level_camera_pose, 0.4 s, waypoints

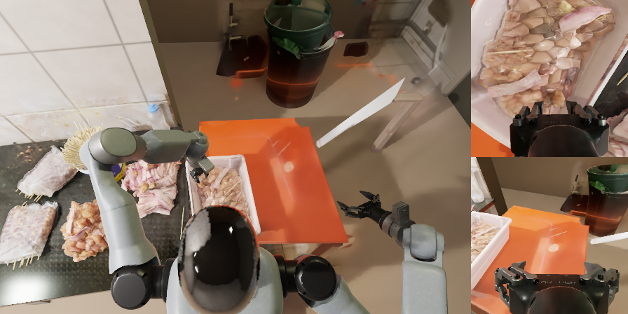R 424 963 401, -35 59 73, 91 3 41, 102. L -153 1151 560, 1 100 0, -74 0 -67, 41. Camera 1201, 0 86 51, 100 0 0
R606741350465559573591503541102 L462788390501600500426500433041

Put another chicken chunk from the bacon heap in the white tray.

L433765394485598509411490455042
